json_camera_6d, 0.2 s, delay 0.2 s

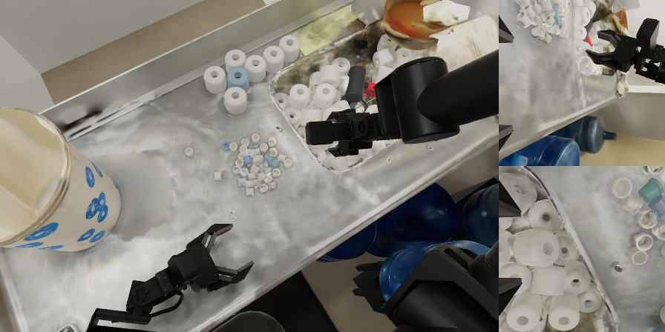R 206 -76 787, -20 -3 98, -8 -100 -4, 62. L -19 166 672, 81 -33 48, 50 82 -28, 79. Camera 880, 0 -33 -94
{"right": {"position": [0.206, -0.076, 0.787], "rotation": [-0.976, 0.087, -0.199, -0.080, -0.996, -0.043], "gripper": 0.062}, "left": {"position": [-0.019, 0.166, 0.672], "rotation": [0.305, -0.468, -0.829, 0.498, 0.821, -0.280], "gripper": 0.079}}

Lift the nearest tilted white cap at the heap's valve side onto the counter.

{"right": {"position": [0.201, -0.077, 0.808], "rotation": [-0.976, 0.087, -0.199, -0.080, -0.996, -0.043], "gripper": 0.068}, "left": {"position": [-0.019, 0.166, 0.672], "rotation": [0.305, -0.467, -0.830, 0.498, 0.821, -0.279], "gripper": 0.080}}
